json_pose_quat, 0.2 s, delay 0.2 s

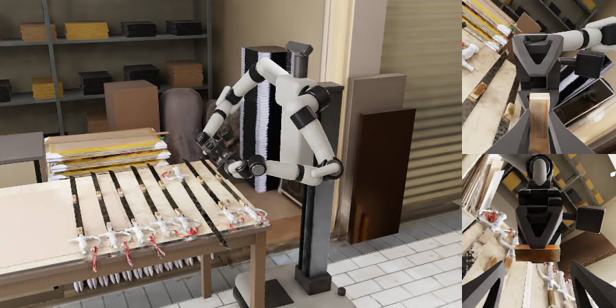R 342 -6 154, 0 100 1, 65 -1 76, 61. L 342 31 154, -2 -100 -2, -77 0 64, 15. Camera 934 1689 819, -33 -88 -34, -94 35 0
{"right": {"position": [0.342, -0.006, 0.154], "rotation": [0.246, -0.244, -0.661, -0.666], "gripper": 0.061}, "left": {"position": [0.342, 0.031, 0.154], "rotation": [0.638, 0.643, -0.309, 0.291], "gripper": 0.015}}

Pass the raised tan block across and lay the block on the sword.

{"right": {"position": [0.344, -0.057, 0.152], "rotation": [0.242, -0.247, -0.661, -0.665], "gripper": 0.036}, "left": {"position": [0.364, 0.060, 0.143], "rotation": [0.558, 0.684, -0.391, 0.261], "gripper": 0.000}}
